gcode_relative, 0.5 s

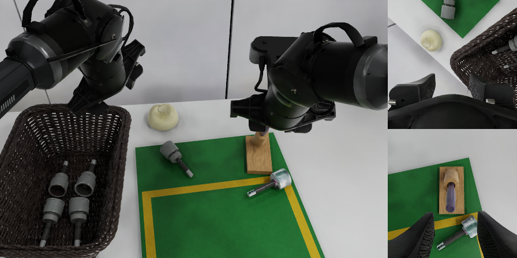R 432 -196 147, 49 -10 -86, -19 -98 0, 37. L 522 54 161, 49 -2 -87, -57 74 -34, 52. Camera 5 -9 583, 70 -10 -71, -14 -99 0

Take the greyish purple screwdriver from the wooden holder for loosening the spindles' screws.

T1 G91 G1 X0.1 Y-0.4 Z-0.8 A0.0 B0.0 C0.1 S36.4
T2 G91 G1 X5.4 Y-3.8 Z-1.7 A-0.1 B-1.6 C2.5 S50.6
